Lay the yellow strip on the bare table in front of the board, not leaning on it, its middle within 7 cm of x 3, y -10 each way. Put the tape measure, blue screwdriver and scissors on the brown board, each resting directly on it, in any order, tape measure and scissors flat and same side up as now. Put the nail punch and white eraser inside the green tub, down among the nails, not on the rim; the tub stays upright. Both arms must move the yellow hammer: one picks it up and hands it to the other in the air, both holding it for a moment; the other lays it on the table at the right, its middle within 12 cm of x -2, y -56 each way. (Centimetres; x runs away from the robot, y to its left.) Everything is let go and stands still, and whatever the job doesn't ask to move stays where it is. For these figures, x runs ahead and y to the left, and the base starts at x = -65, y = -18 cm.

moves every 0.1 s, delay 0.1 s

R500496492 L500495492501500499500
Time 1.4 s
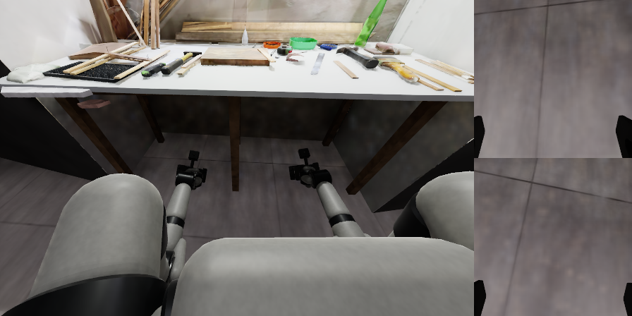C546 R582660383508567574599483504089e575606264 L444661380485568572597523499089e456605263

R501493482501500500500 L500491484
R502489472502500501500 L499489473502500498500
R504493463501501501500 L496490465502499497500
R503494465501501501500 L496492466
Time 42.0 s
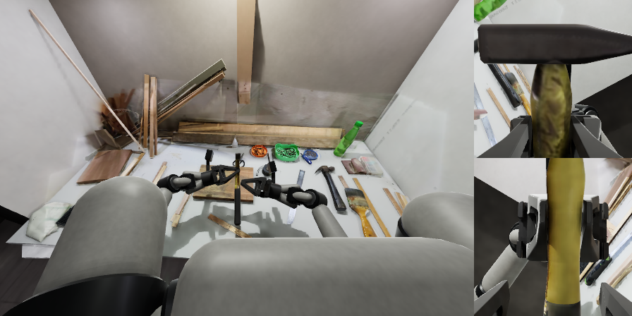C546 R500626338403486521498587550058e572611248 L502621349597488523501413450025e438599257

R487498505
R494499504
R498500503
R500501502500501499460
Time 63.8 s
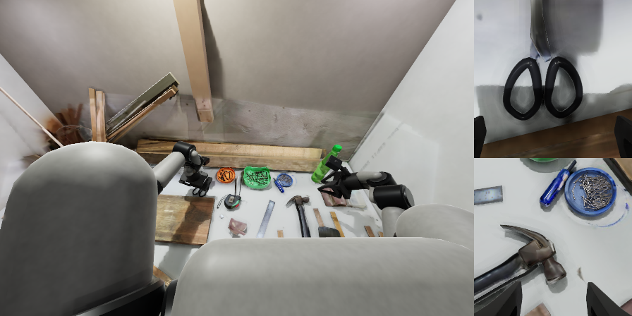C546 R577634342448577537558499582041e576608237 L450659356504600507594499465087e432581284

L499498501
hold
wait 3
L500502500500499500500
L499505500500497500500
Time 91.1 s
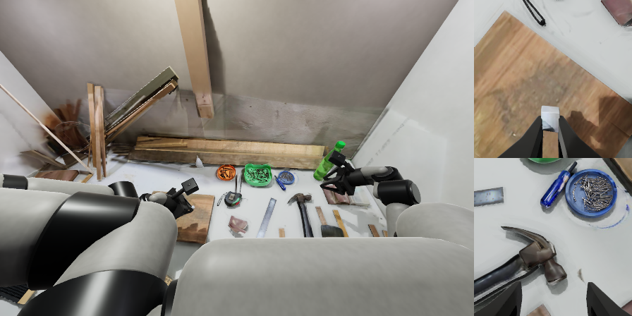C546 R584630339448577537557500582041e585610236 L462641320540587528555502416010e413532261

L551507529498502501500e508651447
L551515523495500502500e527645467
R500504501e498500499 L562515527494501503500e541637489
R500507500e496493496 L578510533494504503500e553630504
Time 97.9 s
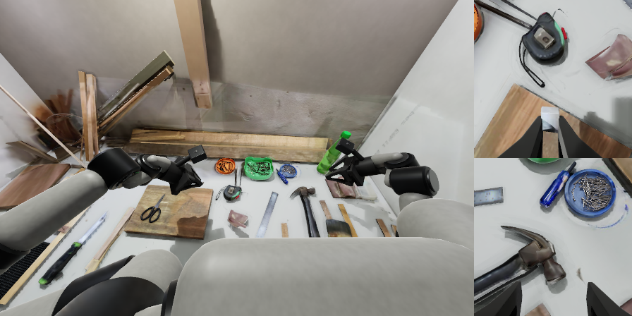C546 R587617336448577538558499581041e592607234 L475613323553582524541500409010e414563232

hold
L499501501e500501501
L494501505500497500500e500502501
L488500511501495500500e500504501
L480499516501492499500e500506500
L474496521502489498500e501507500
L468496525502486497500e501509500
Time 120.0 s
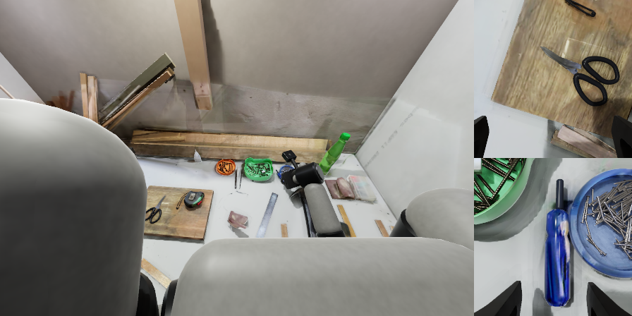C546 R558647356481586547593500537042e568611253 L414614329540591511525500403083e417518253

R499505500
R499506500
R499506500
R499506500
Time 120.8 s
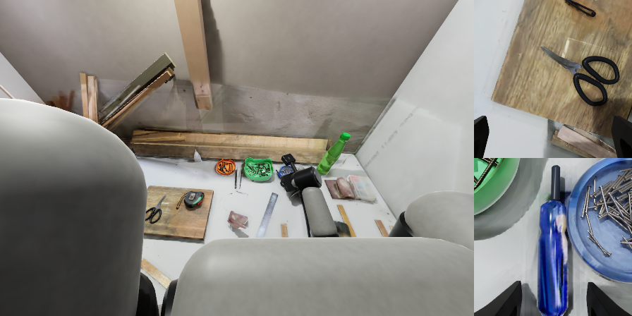C546 R558652356482586547593499537042e565612252 L414614329540591511525500403083e417518253

hold
hold
hold
hold
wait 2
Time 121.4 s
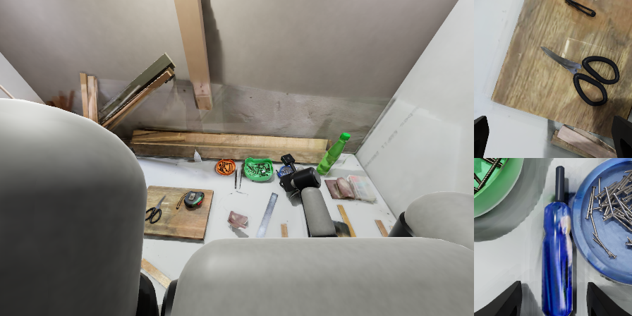C546 R557652356481586547593500537042e564612252 L414614329540591511525500403083e417518253

hold
R501499500500500500468
R500498500500500500468
R500499500500500500481
R500499499500500500493
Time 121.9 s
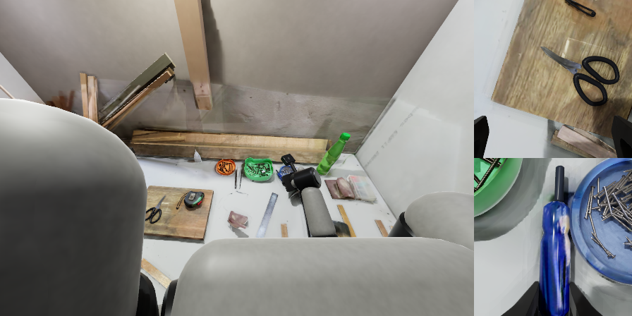C546 R558652356481586547593500537018e564612251 L414614329540591511525500403083e417518253

R499498500500500500493
R500498500500500500492
R500491500
R500483500
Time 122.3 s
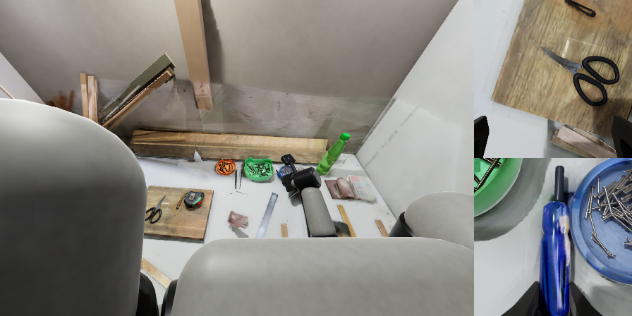C546 R558651355481587546593501537018e566611252 L414614329540591511525500403083e417518253

R500472500
R501461503
R501463505
R502472504
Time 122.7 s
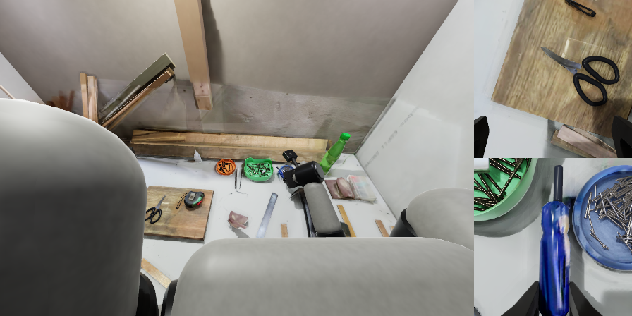C546 R557641355481586546593501537018e570610254 L414614329540591511525500403083e417518253

R501485501
R501492501e499498501
R500496501e496499500
R498496501
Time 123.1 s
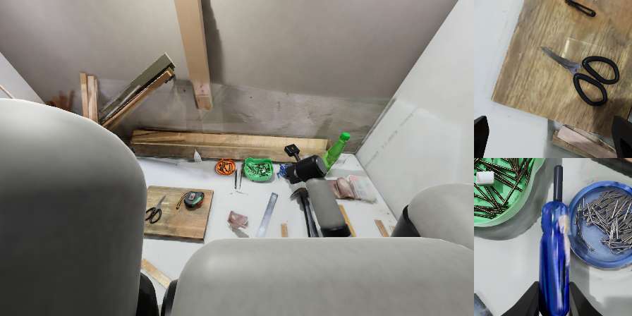C546 R558637355482586547593500536018e572609256 L414614329540591511525500403083e417518253

R498498501
R498498500
R500498501
R499498501
R499498500
R499498500
hold
hold
R500498500
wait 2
R492498496500498500490
R484498492500495500490
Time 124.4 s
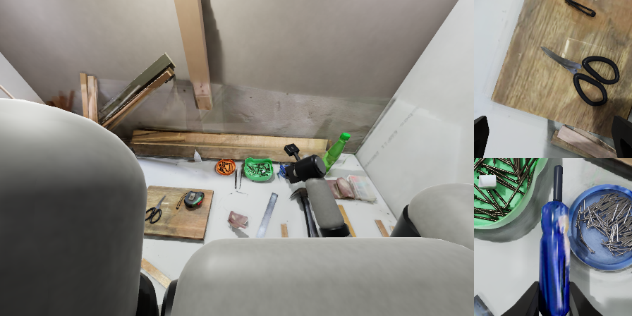C546 R556637355481586547593500538018e572609256 L414614329540591511525500403083e417518253

R471497485500490500490
R466498480500488499490
R458498476500486500490
R457497475500485499490
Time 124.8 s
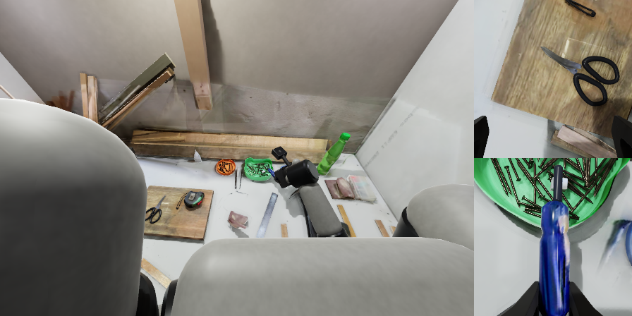C546 R540637348471586542584502554018e574609254 L414614329540591511525500403083e417518253

R456497475500484498490
R456496476501484498490e500497498
R458494479502485498490e496497501
R454496477500484500490
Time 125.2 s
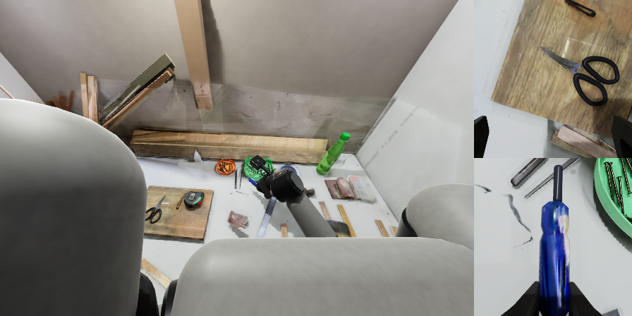C546 R521636337464586535569500572018e575608253 L414614329540591511525500403083e417518253

R452496477500484500490
R454495479501485499490
R453495479501484499490
R454495481502484499490
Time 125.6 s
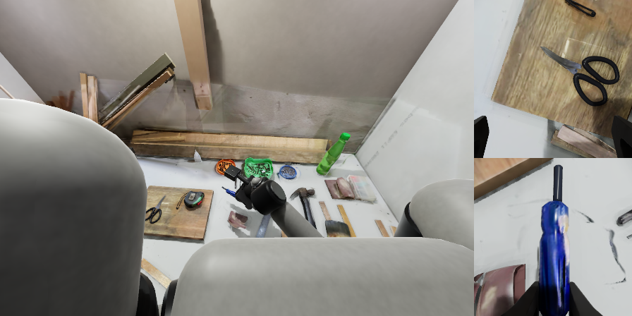C546 R500635325455586523549502587018e572607257 L414614329540591511525500403083e417518253

R454494482502484500490
R452494479501484500490
R452495479501485500490
R450494479501484500490
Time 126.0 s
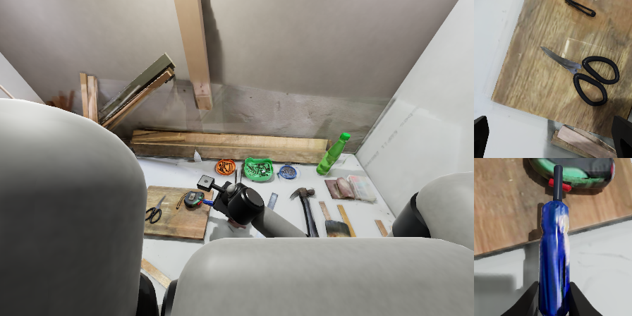C546 R480634316452586515528499596018e566605262 L414614329540591511525500403083e417518253

R456498481500485500490
R463501484500486500490
R479512491500493500490e485503491
R489520495e489507480
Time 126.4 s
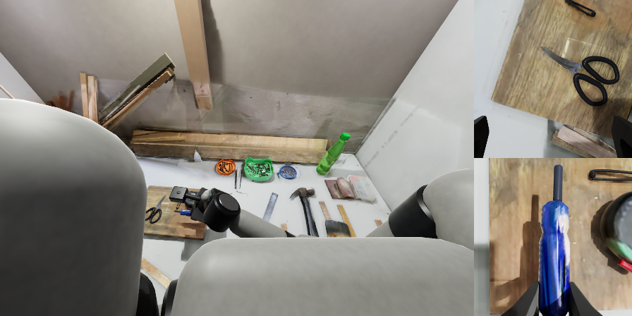C546 R465636309449586506509499600018e559605265 L414614329540591511525500403083e417518253

R498524498
R501522500
R502514501
R502511500
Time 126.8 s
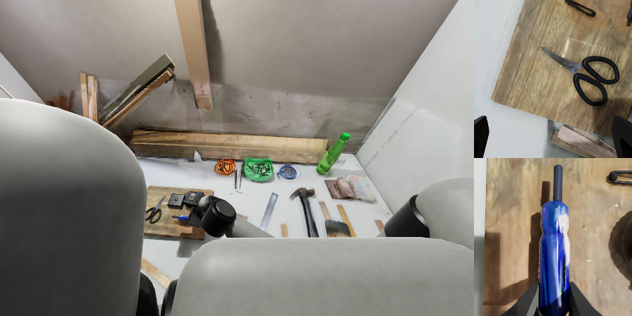C546 R464643309449586506510499599018e556607260 L414614329540591511525500403083e417518253

R501506500
R502504500
hold
R502501501
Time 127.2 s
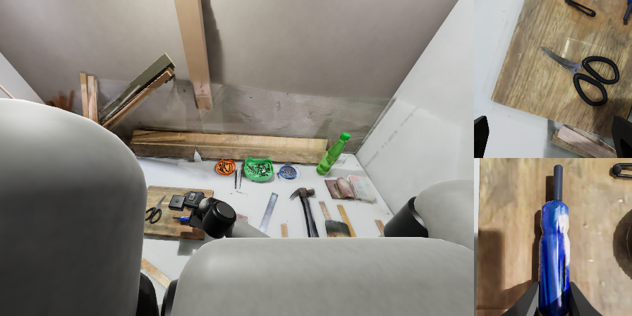C546 R464645309450586506511499599018e556607259 L414614329540591511525500403083e417518253

R502501501
hold
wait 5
R500499500500500500518
R500499500500500500518
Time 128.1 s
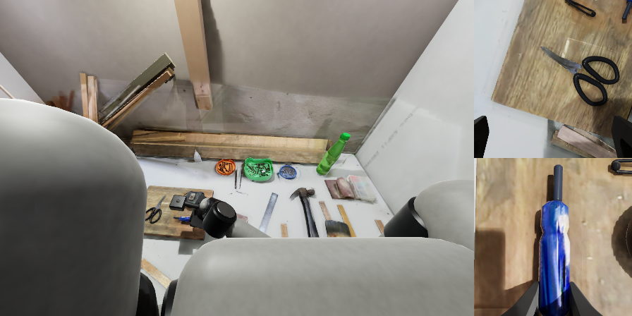C546 R465645310450586506511499599027e556607258 L414614329540591511525500403083e417518253

R500499500500500500514
hold
hold
hold
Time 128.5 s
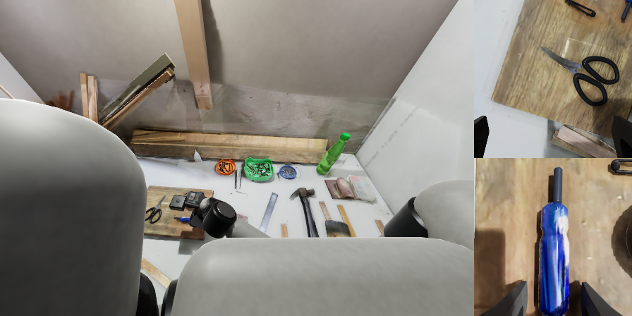C546 R465645309450586506511499599034e557607259 L414614329540591511525500403083e417518253

hold
R500489499
R500480500
R511472505500501500500
R523467514501503500500
R540478522501506498500
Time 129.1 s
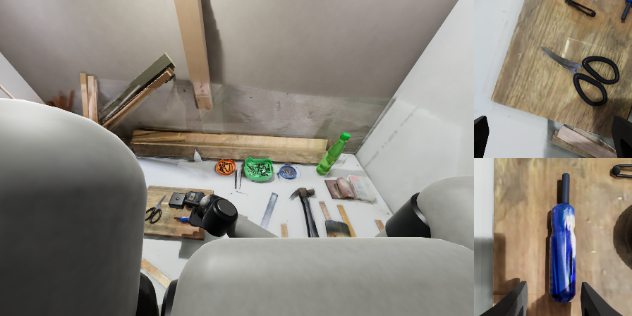C546 R469638310450586505513501599034e560606262 L414614329540591511525500403083e417518253

R549490524500507496500
R556496526500509496500 L508500502500498499460
R554494525500508497500 L516501505500495499460
R554494523499508497500 L531503510500492499461
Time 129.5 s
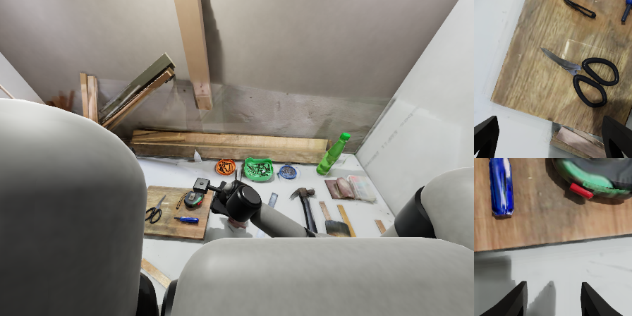C546 R492635322455589511525501597034e574603265 L418615329541591512530499405041e417517253

R554494523499508496500 L540504513501490499482
R553493520499507497500 L548503517502489499500
R553493517499507497500 L553504519502489499500
R554494514499507497500 L556505519501489498500
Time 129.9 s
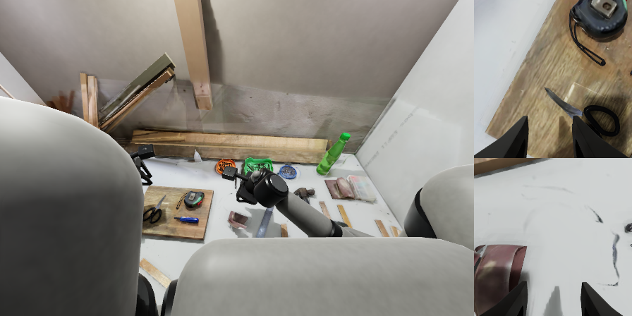C546 R512634330461591515535500594034e585600265 L433616335539590520544501410029e418518254

R553494511498507498500 L556506518501488498500
R554494508498507498500 L555506517501488499500
R553495504498507498500 L556506516501489499500
R553495503498507497500e529485488 L556506516501489499500
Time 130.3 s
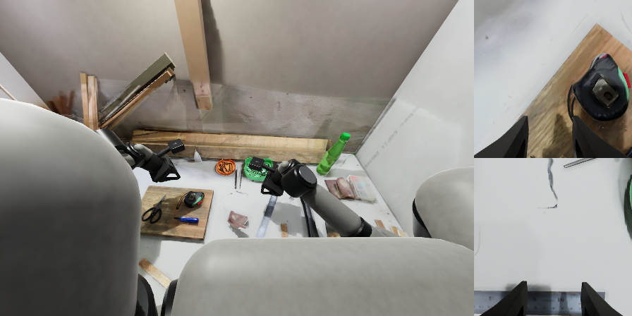C546 R537632336466592518547500588034e597596260 L456619343535589529562501422029e419523263

R553495503498507497500e528483489 L556506516501488498500
R555493505499507497500 L557505517501488498500
R555494504499507497500 L557507516500489498500
R548496500497506498500 L558507515500489498500
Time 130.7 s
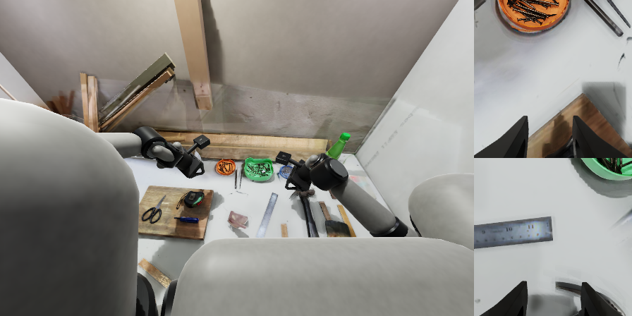C546 R561630339473594521557498582034e606591255 L477622351531587537575501434029e424533275

R544496499497506499500e515485488 L557506516500489499500
R533495501498504499500e515486494 L550506515501489499500
R525497502499503498500 L548506513501490499500
R510499499 L537505509500493499500
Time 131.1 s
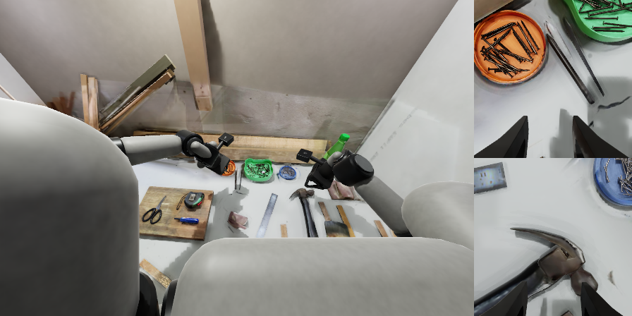C546 R573629340476595521561498579034e610589252 L495628354530587539584496446029e432538286

R503500498 L524494517503495503500e554449532
R497499498e505493501 L516479526507497501500e532469517
R497499498e505493501 L511486511504501501500
R501497500
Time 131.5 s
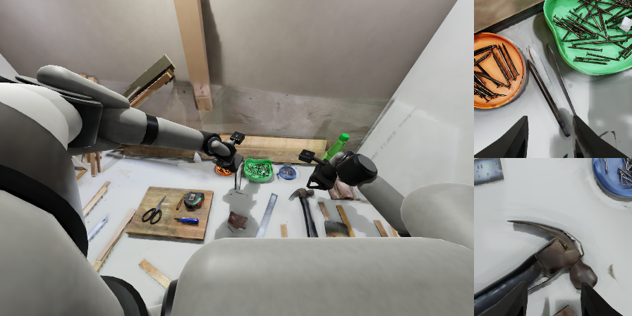C546 R574630339475595520561500579034e610589251 L502625359526586544586500450029e445527295

R500496501 L499502497
R498497500 L498501498
R499497501 L498501498
R500498501
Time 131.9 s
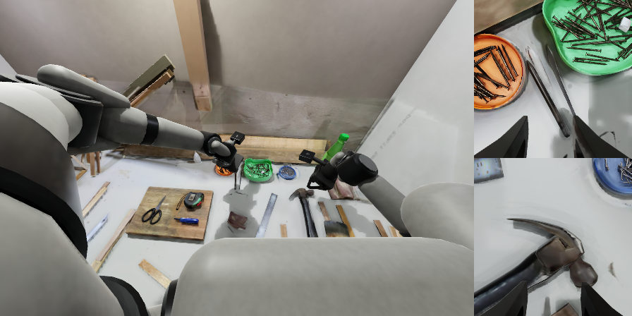C546 R569628337475595520562500578034e605587249 L496624358526586543586500449029e440526295

hold
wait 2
L500507502499496500500
L500516503498493500500
L501521506498490501500
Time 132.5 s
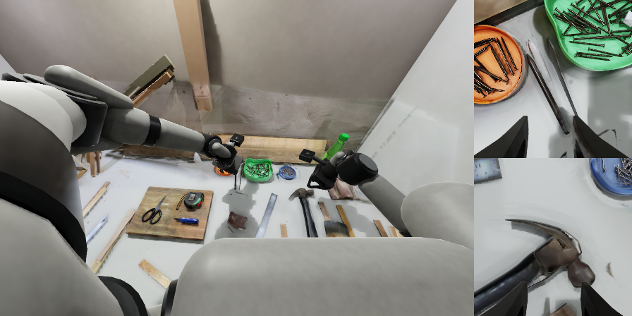C546 R569628338476595520562499578034e605587249 L495631357522588542590499456029e446527297

L503521509498489501500e536499515
L506519511499490501500
L508519510499490501500
L505520507498490501500
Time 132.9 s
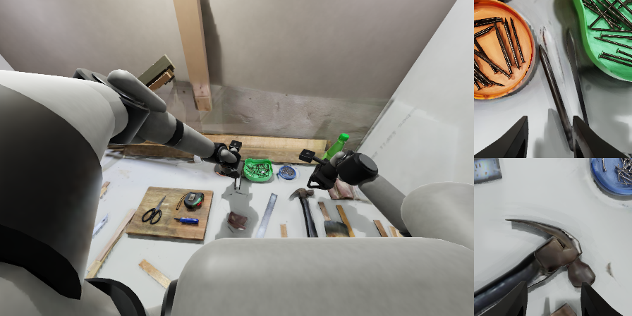C546 R569628337476595520562499578034e605587249 L495640360512590542596500471029e456529301

L504521504497492501500
L506510504499495499500
L503502501
hold
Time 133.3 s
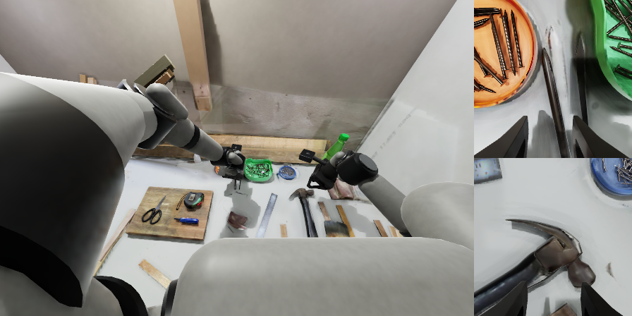C546 R569628337476595520562499578034e605587249 L496644362510591541597500477029e462532303

hold
L500498502
L500498502
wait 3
L501501501500501500500
L501503501500502500500
L501505501
L500507500
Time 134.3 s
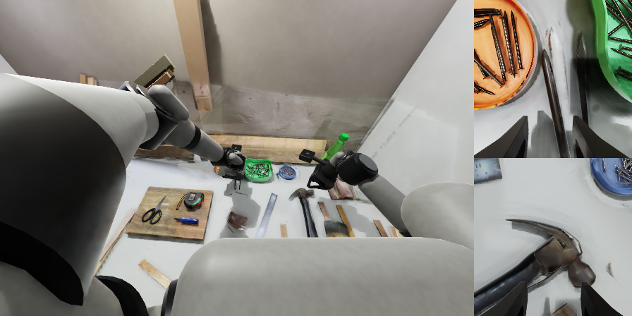C546 R569628337476595520562499578034e605587249 L496645362509590542597500477029e462533303

L501506499e496508500
L501506499e496508500
L501506499
L496506500
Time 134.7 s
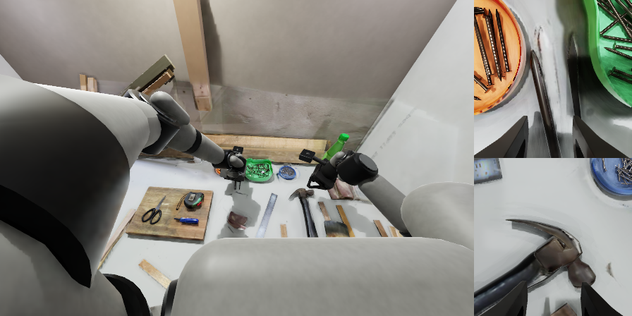C546 R569628337476595520562499578034e605587249 L497648362511590541597499475029e462536303

L498505501
L499505501
L500505500
L502505499
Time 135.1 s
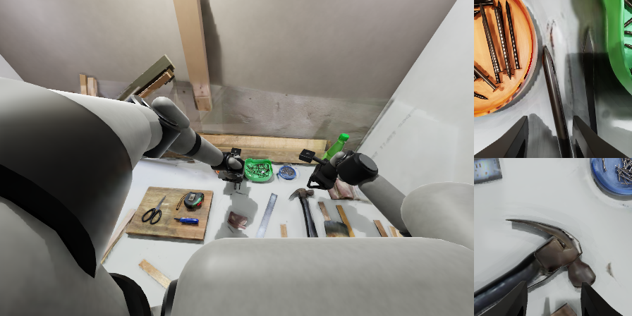C546 R569628337476595520562499578034e605587249 L496651362510591541597500476029e462538303

L501504500
L501503500
L502502501
L502502501
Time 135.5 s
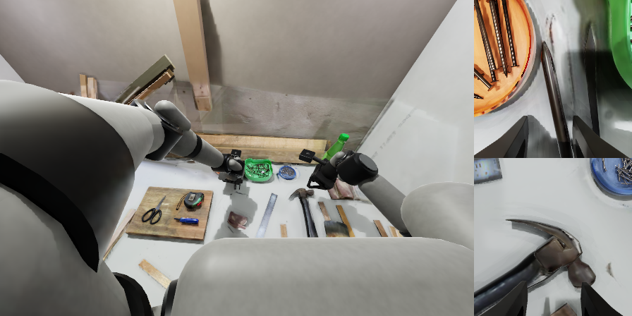C546 R569628337476595520562499578034e605587249 L495652362510591541597501476029e462539303

L500500500
L500500500
L500499499
hold
L500497499
L500496499
L500498499
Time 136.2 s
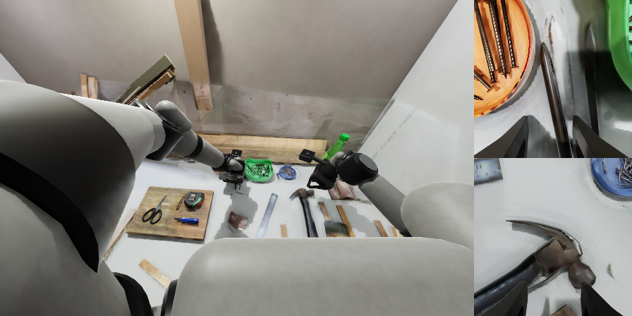C546 R574630339475595520561499579034e611588251 L501653362510591541597500477029e468541304

L499498500
L498498501
L498498501
L498499501
L498499501
L499499500500500500476
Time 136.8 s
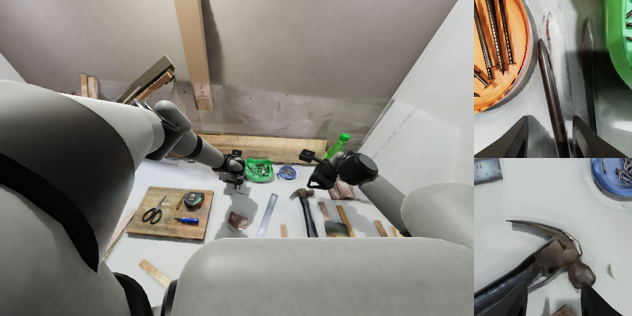C546 R574630339475595520561499579034e611588251 L501653362510591541597500477029e467541304

L500499500500500500476
L500499500500500500488
hold
hold
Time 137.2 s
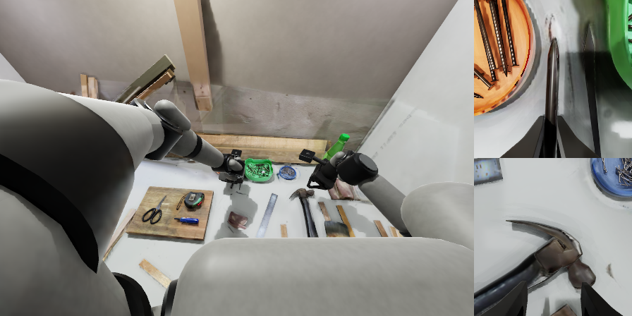C546 R574630339475595520561499579034e611588251 L500653363510591541597500477008e467540304

hold
L500491500
L500483500
L500471501
L499464502
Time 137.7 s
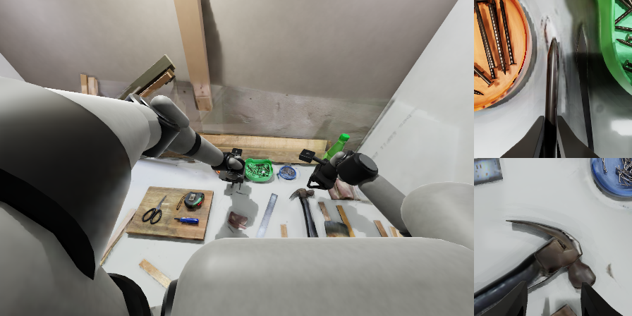C546 R574630339475595520561499579034e611588251 L501648362511591541597499476008e467536304

L498468502
L498474502
L497487499
L497495498
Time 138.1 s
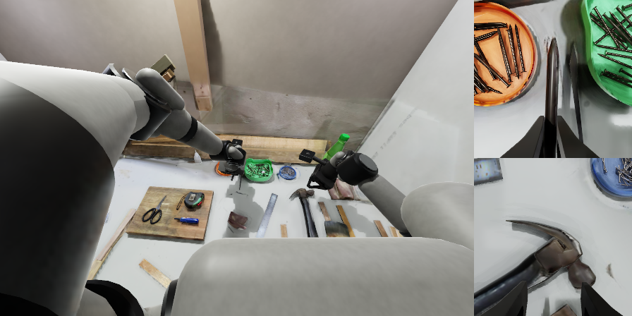C546 R574630339475595520561499579034e611588251 L501638363510590542597500476008e466528303

L498500498
L499500497
L499500498
L499500498
hold
